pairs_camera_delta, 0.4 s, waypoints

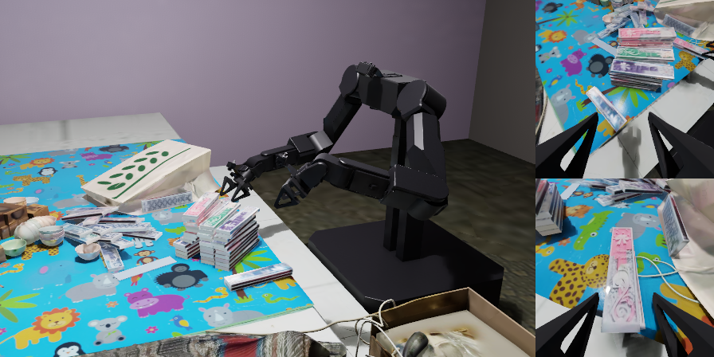R -158 70 2187, -64 73 -26, -62 -28 74, 77. L 40 64 1634, -68 60 43, 28 -32 90, 72. Camera 853, 0 -94 -34

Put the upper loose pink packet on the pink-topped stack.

R: position x=+3 y=+8 z=-3 rotation rx=+0.2 ry=-0.2 rz=-1.0 grip=+1 | L: rotation rx=+0.1 ry=-0.1 rz=-0.1 grip=-1
